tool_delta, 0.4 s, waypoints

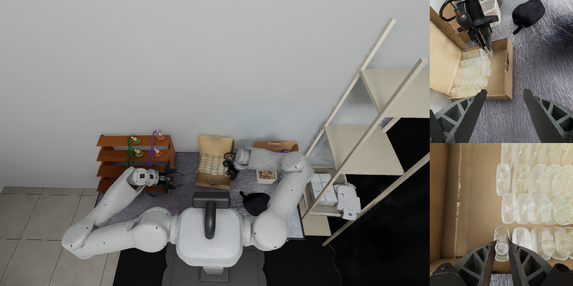R 54 1269 596, -36 93 9, 15 -3 99, 15. L -192 1117 491, 71 67 23, -6 38 -92, 51. Camera 1308, -1 84 54, 100 2 0

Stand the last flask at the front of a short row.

R497499504500500500485 L500500500500500500501
